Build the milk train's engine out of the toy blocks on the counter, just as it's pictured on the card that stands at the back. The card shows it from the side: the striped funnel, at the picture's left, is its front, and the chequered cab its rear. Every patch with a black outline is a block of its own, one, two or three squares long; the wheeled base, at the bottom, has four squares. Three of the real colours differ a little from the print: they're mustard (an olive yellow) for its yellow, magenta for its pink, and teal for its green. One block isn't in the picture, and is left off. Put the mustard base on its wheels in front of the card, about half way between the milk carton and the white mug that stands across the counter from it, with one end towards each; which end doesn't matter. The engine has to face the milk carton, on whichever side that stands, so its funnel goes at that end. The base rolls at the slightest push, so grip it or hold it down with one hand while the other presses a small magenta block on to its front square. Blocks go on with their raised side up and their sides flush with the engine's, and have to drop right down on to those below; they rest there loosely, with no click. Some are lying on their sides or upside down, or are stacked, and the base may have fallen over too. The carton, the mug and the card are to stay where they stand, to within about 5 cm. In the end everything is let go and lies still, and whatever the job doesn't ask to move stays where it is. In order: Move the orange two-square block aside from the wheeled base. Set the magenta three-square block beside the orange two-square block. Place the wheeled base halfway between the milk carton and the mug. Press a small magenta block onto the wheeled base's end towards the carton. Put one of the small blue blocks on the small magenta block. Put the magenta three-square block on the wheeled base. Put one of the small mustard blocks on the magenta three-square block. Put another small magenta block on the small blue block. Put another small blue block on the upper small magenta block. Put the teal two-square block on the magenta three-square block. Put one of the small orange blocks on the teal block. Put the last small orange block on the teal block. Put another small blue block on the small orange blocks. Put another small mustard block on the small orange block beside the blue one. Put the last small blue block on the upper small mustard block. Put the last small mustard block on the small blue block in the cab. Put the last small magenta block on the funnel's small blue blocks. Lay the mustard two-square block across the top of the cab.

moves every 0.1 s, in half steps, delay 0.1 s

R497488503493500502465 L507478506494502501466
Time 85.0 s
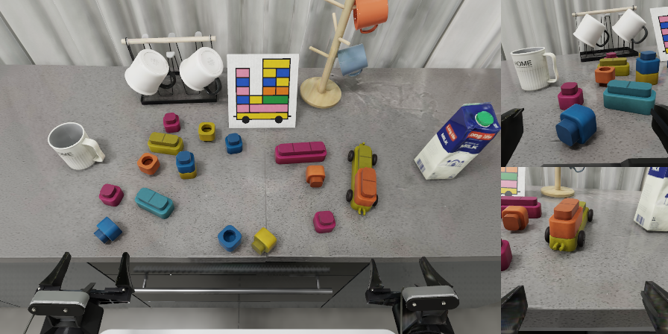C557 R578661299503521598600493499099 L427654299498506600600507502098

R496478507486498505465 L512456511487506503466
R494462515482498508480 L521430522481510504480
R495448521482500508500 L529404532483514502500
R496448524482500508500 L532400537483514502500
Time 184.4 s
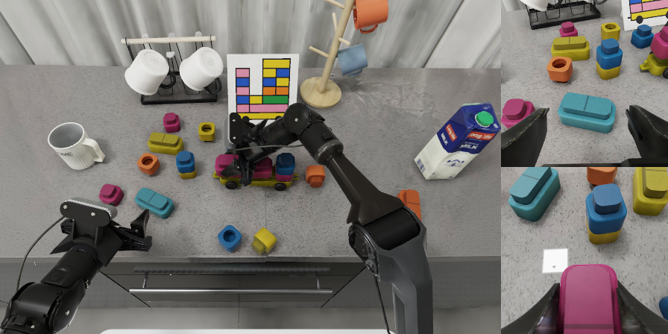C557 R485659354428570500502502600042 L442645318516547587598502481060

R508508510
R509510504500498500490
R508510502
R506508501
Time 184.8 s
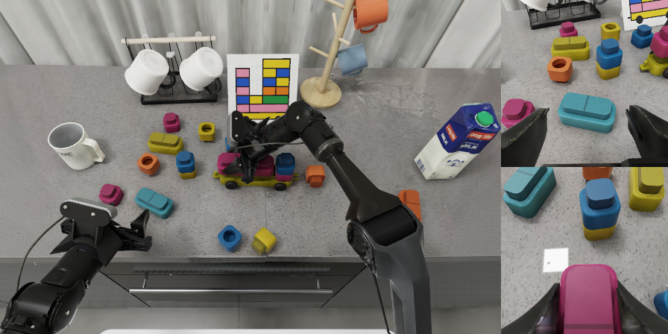C557 R487660356429570499502503600042 L442645318516547587598502481060

R500504500
R498502500
hold
hold
R500504498
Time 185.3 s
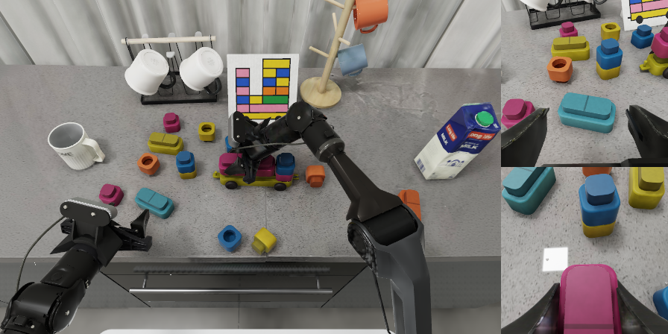C557 R487660356429570499501503600042 L442645318516547587598502481060

R500506498
R502504500
hold
hold
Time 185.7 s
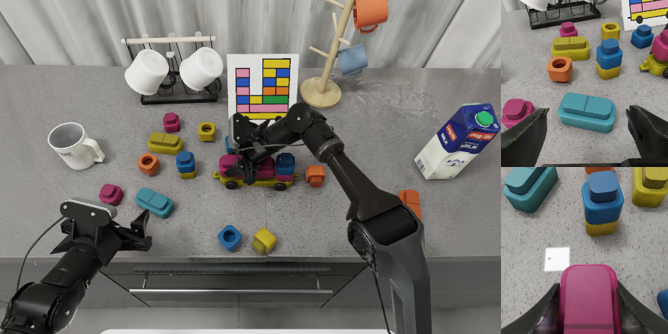C557 R487661355429570498501503600042 L442645318516547587598502481060

hold
R500506502498500500490
R499512504
R499518504496500499490
R499518504
R501516502
R502514500
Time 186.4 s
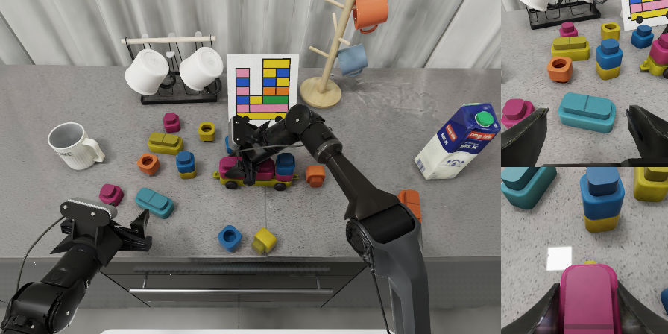C557 R487664355429570497501505600042 L442645318516547587598502481060

R502510500
R500504502
hold
hold
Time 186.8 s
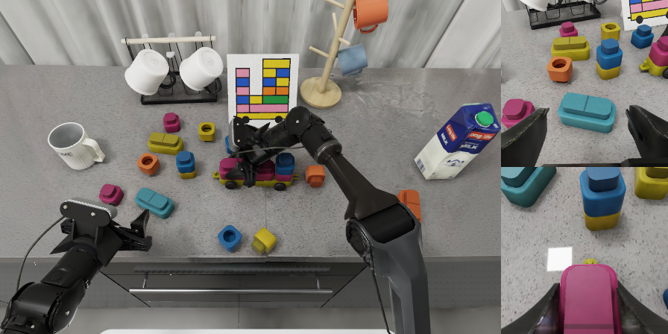C557 R487665355429570497501505600042 L442645318516547587598502481060

hold
R502502500502500500523 L508488518496500499500
R502502500500500500523 L514476536492500500500
R502496500502502500519 L520466554488500499500
R502486500 L524466561485500501500
R500484500 L524474555485500501500
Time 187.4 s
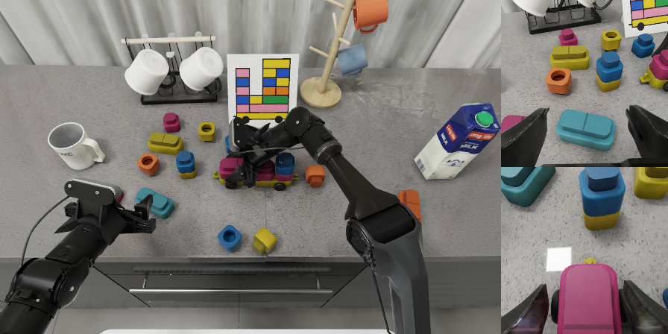C557 R487665355429570497501505600063 L445640327516551584598500482060

R506468499503504503500 L526474556485498501500
R513452499505506503500 L527476558485498501500
R516446502507506504500 L522480553487498501500
R514444495501514502500 L524482555489498502500
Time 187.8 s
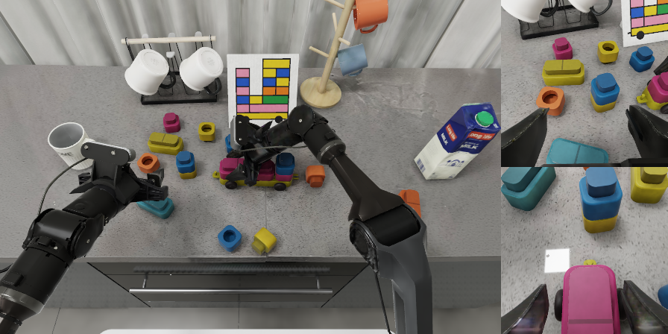C557 R488660355428569500503502600063 L449636339516557581598498483060

R512446484494522501500 L525482558489498502500
R508458483492524500500 L522484546489496502500
R505462481488528499500 L522486546491496502500
R500466475486532499500 L525486551491494502500
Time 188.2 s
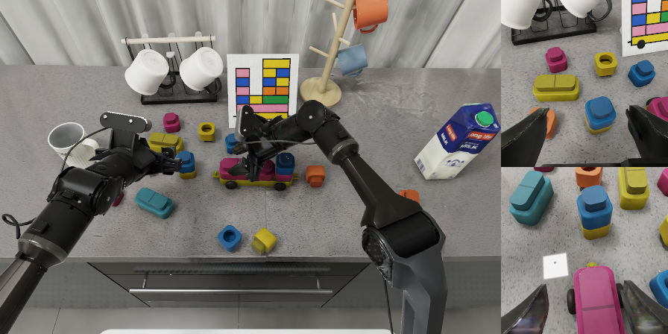C557 R491652353428569506515507599063 L454635350515562577599496484060

R497476479488526499500 L518486537493496502500
R497474477487530501483 L518488537493494502500
R498474473485536501483 L521486542493494504500
R502470467483542502492 L525488549493492504500
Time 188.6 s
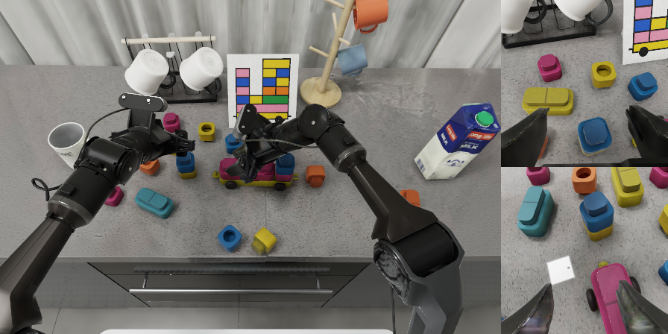C557 R491647348429570512531516594047 L459636361513566574599496487060

R504468466483544504500 L524490547493492504500
R506468466482544506500 L521492542495492505500
R508470469484546508500 L518490537495490505500
R511474470485546511500 L515488530497490503500
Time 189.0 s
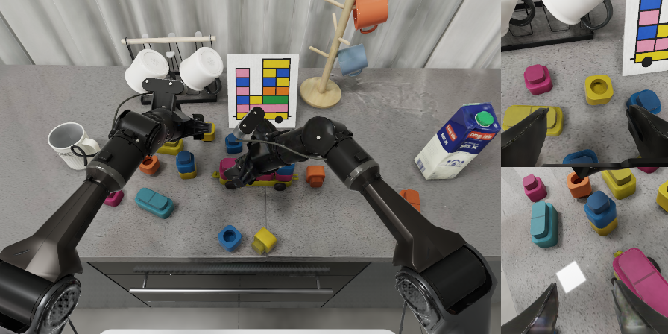C557 R492641340431570520552528581047 L465641373509571570599496490060

R513474472485546511500 L512486526499490504500
R515476473486544513500 L509484521499490504500
R517478473486544515500 L506480516501492504500
R519480474487544518500 L504476509501492504500
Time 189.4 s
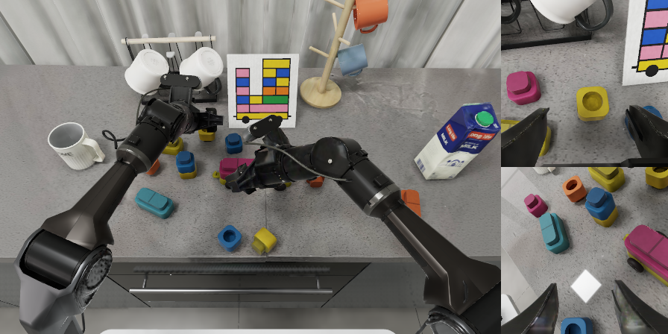C557 R495636331432567529567541562047 L470648381506574567600497495060

R518480476489542518500 L502472507503492505500
R520482476489542520500 L496470499503492505500
R522484479491540520500 L493466494505494505500
R523486481490540522500 L490464491505494503500
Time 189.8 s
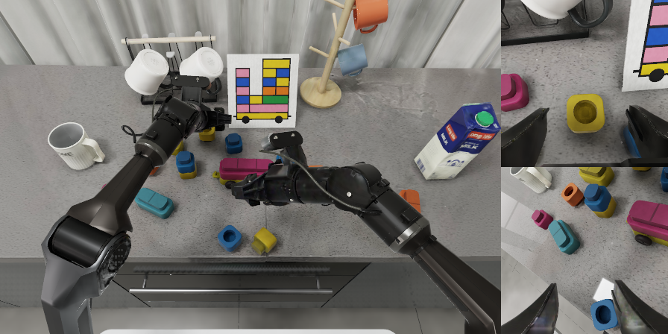C557 R499632322431563537573556541047 L472654385504576565600498497060

R523488481490538524500 L488458491505494503500
R523490483491538527500 L488454491507496504500
R523490483491536527500 L488452489507496504500
R524492485491534527500 L489450487507496504500
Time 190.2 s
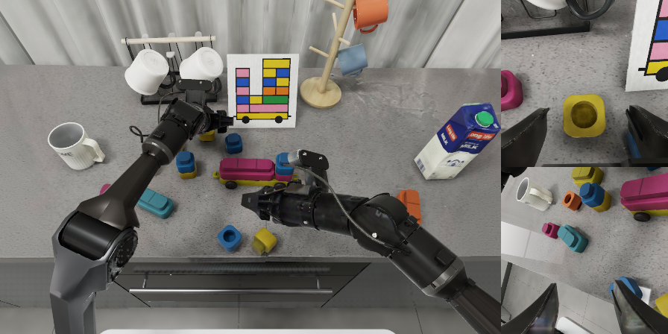C557 R504629314430557544569570518047 L472658387502577564600498498060

R524492487493532529500 L491446487510496502500
R524496487492530531500 L491446487510496502500
R521498489493528529500 L488444489510498502500
R512498503500520518500 L489442487510498502500
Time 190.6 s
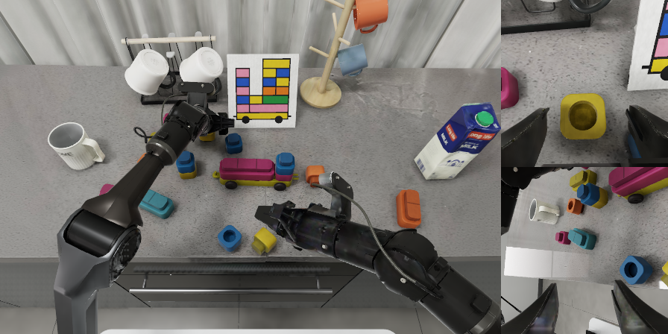C557 R510628306428549550556583498047 L473661387502577564600498499060

R508500508501516515500 L489446487507498504500
R506502510501514513500 L489448487505498503500
R506504508501514515500 L489450487505498503500
R501502515504510509500 L487446485507498504500
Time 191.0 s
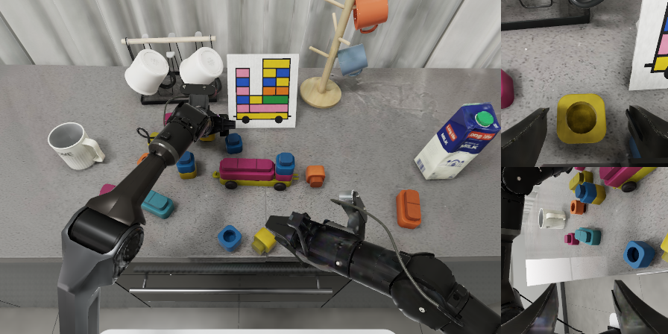C557 R513628301427545552546588487047 L473663388501578563600499499060

R498504518507508506500 L486442482507498504500
R495504519508506502500 L486438480508498502500
R495506519508506502500 L486440482508498502500
R495506519508506502500 L486442482507498504500
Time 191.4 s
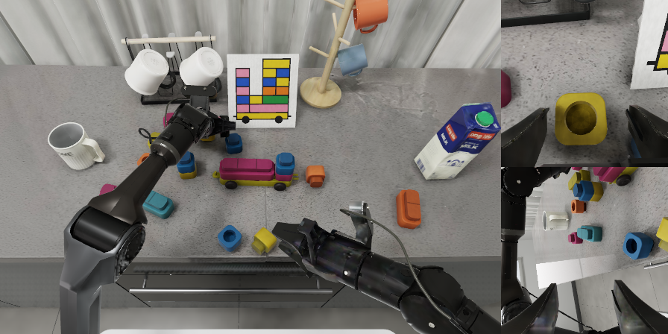C557 R515629299426543552540590482047 L473664388501578562600499499060

R495506519508506502500 L486442482507498504500
R494504523508506500500 L486442482505498503500
R491500527511506498500 L486440482507498504500
R489500530514504495500 L486438482508498502500
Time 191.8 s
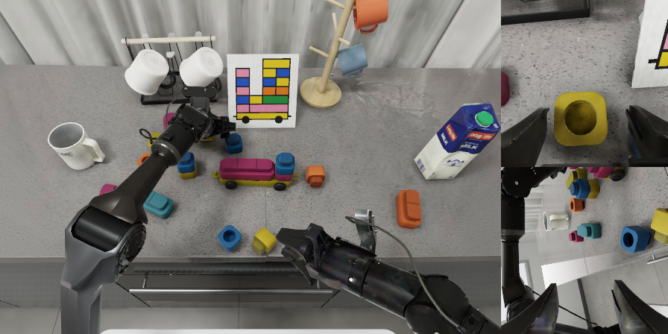C557 R516630297426542552536591478047 L473666388501579562600499499060

R486498532514502495500 L486434482508498502500
R486498534514502493500 L486432482508498502500
R486498532516502494500 L488436483508498502500
R486498532514502493500 L489444485508498502500
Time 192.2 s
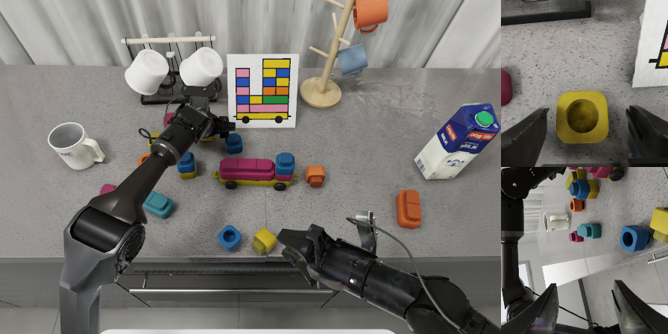C557 R517630297426542553536591478047 L472662387500578563600500499060

R487498530514502495500 L494462490
R488498522509500496500 L497484495
R493494513507500498500
R497492505
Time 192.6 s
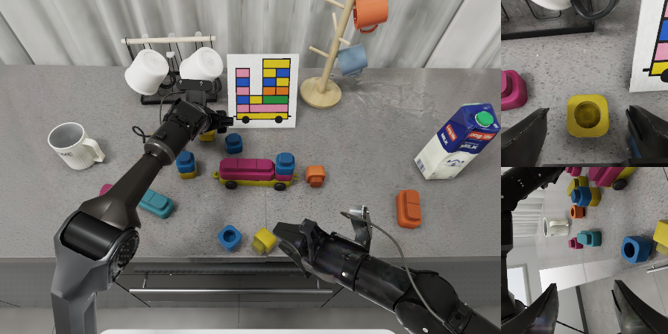C557 R515631301428542555539590482047 L472657386500576565600500500060

R500492502
hold
hold
hold
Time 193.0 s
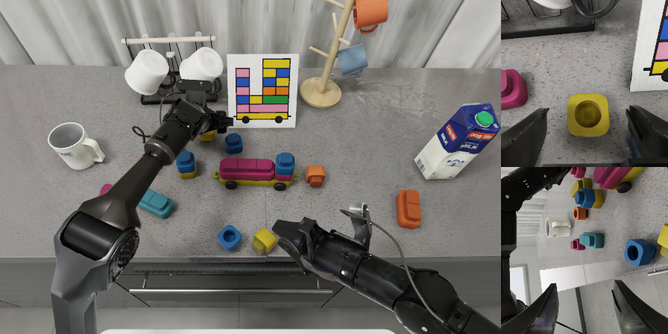C557 R515630301428541556539591483047 L472657386500576565600500500060

L504516507500502498500
L510530517503504497500
L507548520
L505562522501500496500
L500562518498498500500
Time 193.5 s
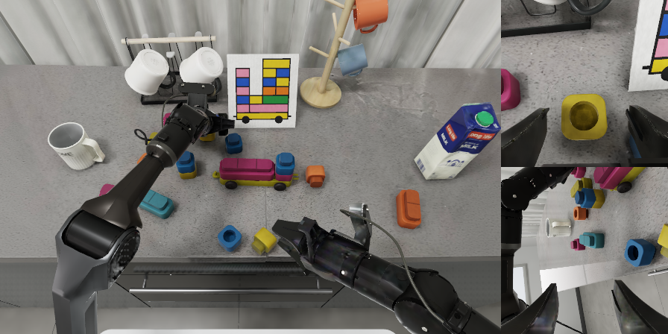C557 R515630301428541556539591483047 L473663387501576565600499499060

L498556516
L497540514498500500500
L497530512
L496518509
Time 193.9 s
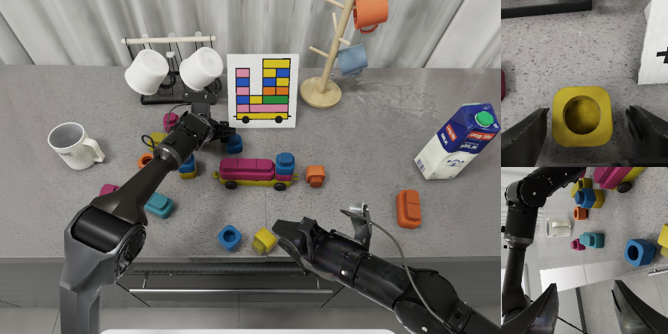C557 R515630301428541556539591483047 L473670388500577563600500499060

L496510507
L496508507
L496506507
L496506507
L496506507
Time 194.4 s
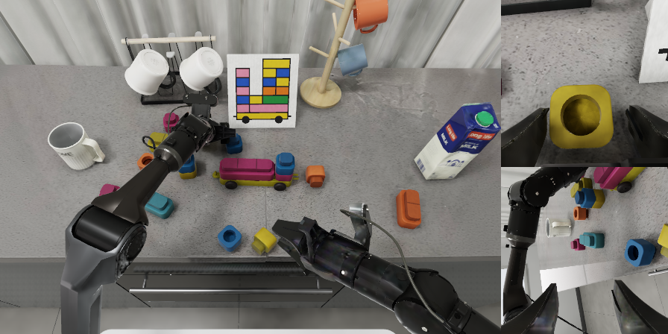C557 R515630301428541556539591483047 L473670389501577564600500499060

L497506505
L497504503
L500502502498500500460
L500500500498500500460
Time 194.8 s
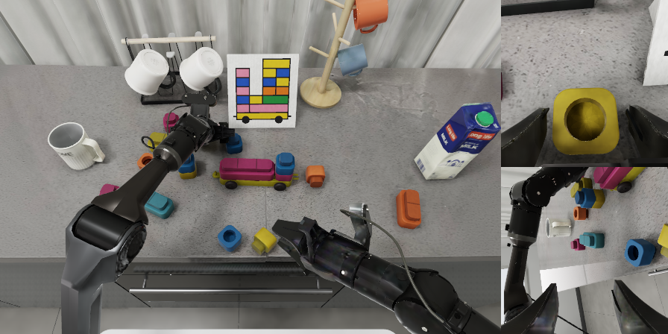C557 R515630301428541556539591483047 L472671389501577564600500499046

L502500500500500500460
L502496500500500500460
L502496500500500500460
L502496499500500500460
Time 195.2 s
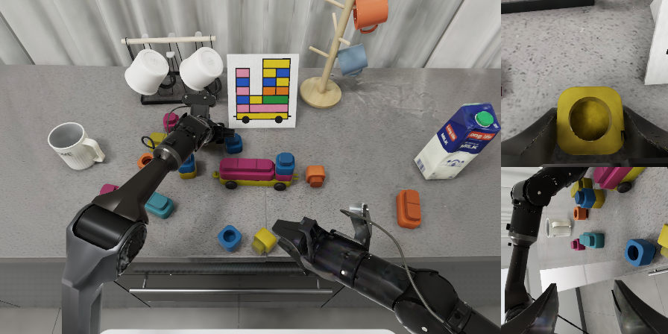C557 R515630301428541556539591483047 L472672390501577563600500499041

hold
hold
L500476498
L500454500
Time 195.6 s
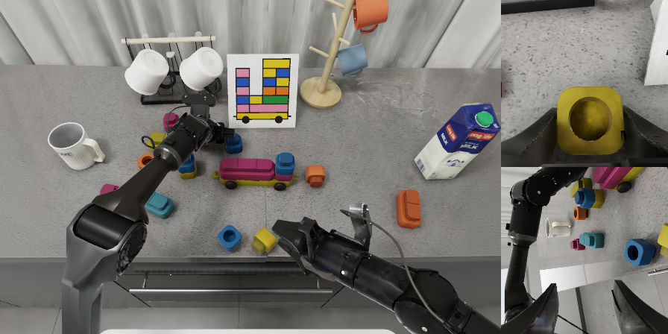C557 R515630301428541556539591483047 L472671389501578563600500499041

L507438487497492489490
L513432472493486478490
L519434457488480466490
L524432450487478460490
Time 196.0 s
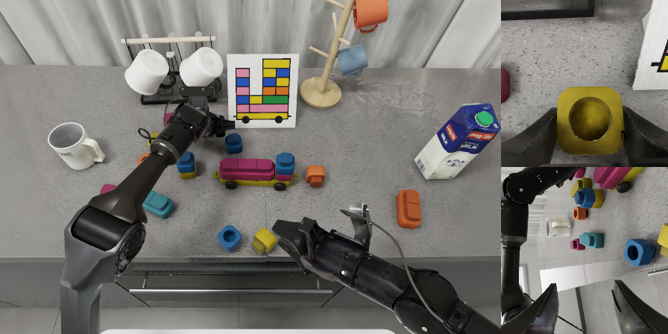C557 R515630301428541556539591483047 L474663387503580560600492505041

L530432445486476457490
L532436444484478457490
L533440440482478456490
L538444437480480456490
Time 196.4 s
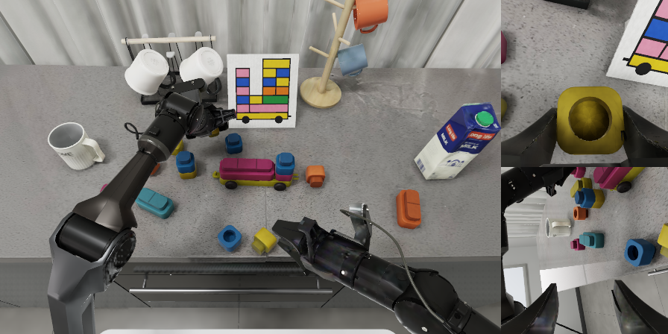C557 R515630301428541556539591483047 L478653378514583554594472520041

L543452434478482456490
L546458431476484455490
L551466426474486457490
L554478423470486456490
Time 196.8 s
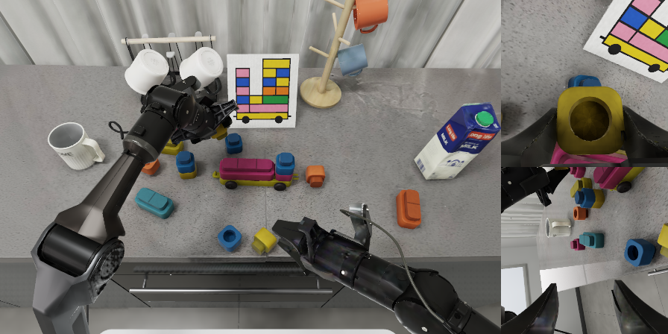C557 R515630301428541556539591483047 L483644369527584547583454533041

L557490419466488455490
L557494419464488454490
L557500419463488456490
L556502421461486456490
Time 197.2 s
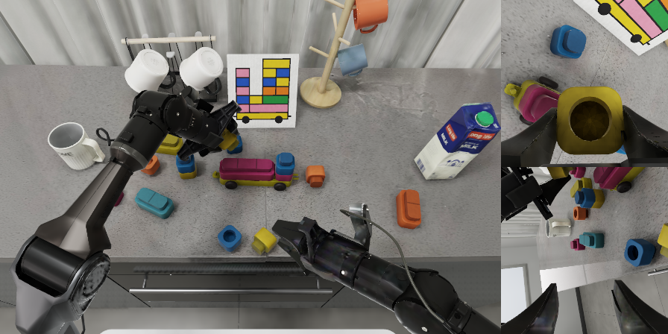C557 R515630301428541556539591483047 L490641357542583537569444546041

L554508423461486458490
L550510428461484458490
L547512433461482458490
L547514435461480458490
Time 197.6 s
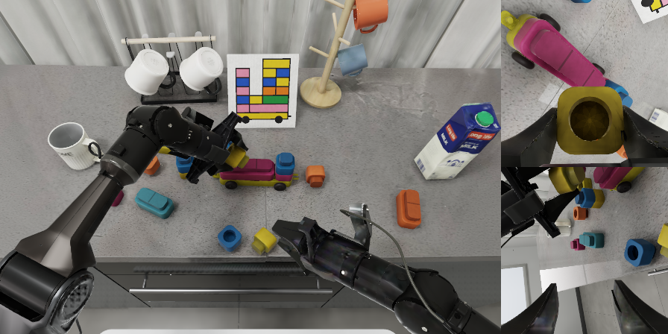C557 R515630301428541556539591483047 L495641345555579527553442562041

L544516439459478459490
L540518438458476461490
L537516441456476460490
L535514443456476462490
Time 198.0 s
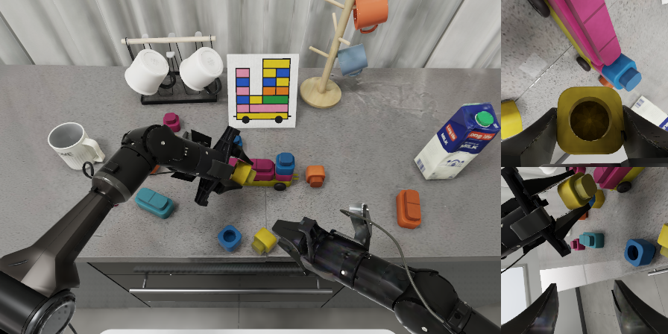C557 R515630301428541556539591483047 L499642336565573522535446577041

L532512444454476462490
L530512444453474464490
L528510445451474463490
L525510446451474463490
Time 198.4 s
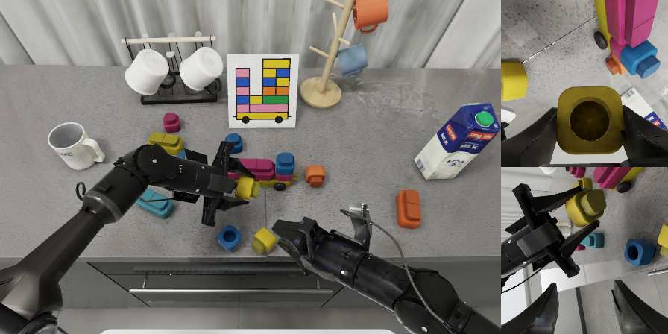C557 R515630301428541556539591483047 L501643327573566519516456589041

L523506448449476463490
L522506450449476463490
L522502450447476464490
L522500452447476464490
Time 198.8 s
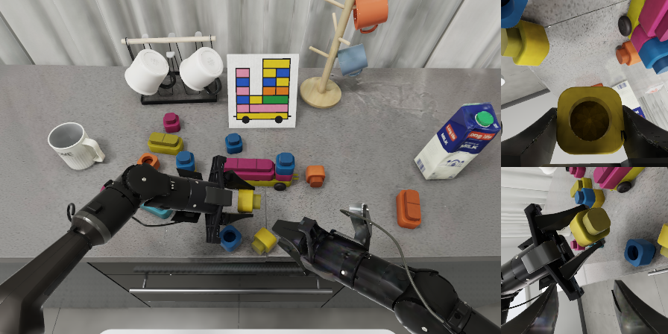C557 R515630301428541556539591483047 L502642320580558518499472596041

L522494452445478462490
L521492449443480462490
L520490451445484462490
L520490453447488464490
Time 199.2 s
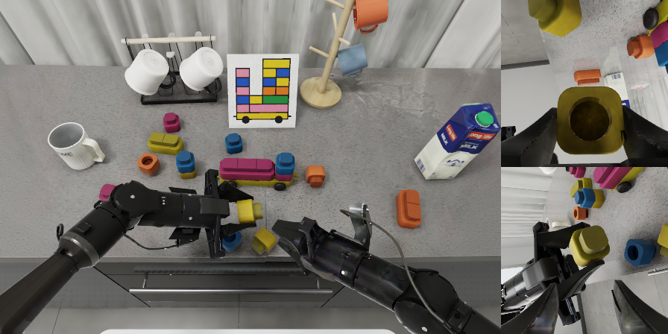C557 R515630301428541556539591483047 L502639313586548518484491598041

L520494462454492470490
L518498467457494473490
L518500469459496476490
L517502471461496476490
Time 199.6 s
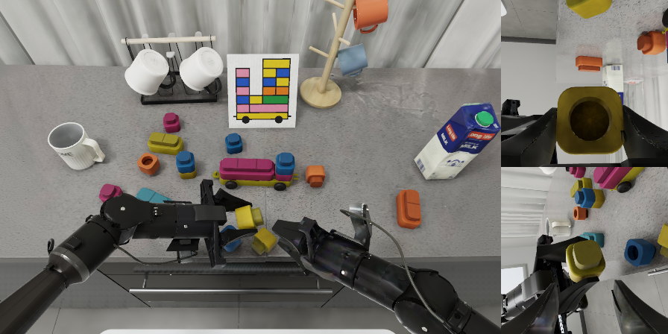C557 R515630301428541556539591483047 L502637309589542519478504597041

L518502469460498478490
L518504476464500481490
L514506477464496481490
L512508474460494478490
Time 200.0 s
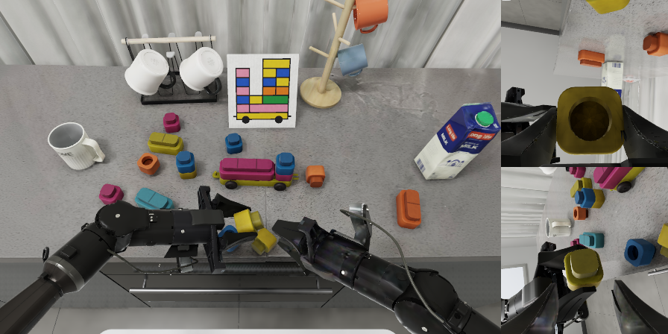C557 R515630301428541556539591483047 L502636307590539519475512596041

L513508479464496481490
L515508487469498484490
L516508492473500485490
L517510490474502488490
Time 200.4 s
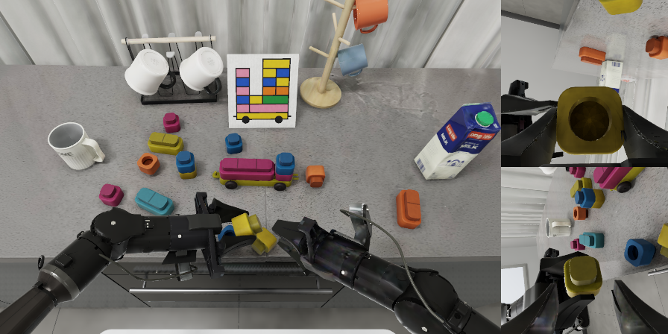C557 R515630301428541556539591483047 L501636306591537520472518594041

L517510490474502488490
L519510490476504488490
L516510492478504488490
L512506493483504492490
